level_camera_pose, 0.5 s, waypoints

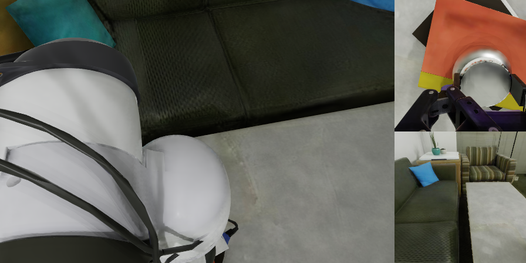R -55 946 335, 1 100 6, -88 4 -47, 63. Camera 1093, 0 83 56, 100 0 0
R486736334501600506412504453063

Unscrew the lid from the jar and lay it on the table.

R486727334501600505412503453046
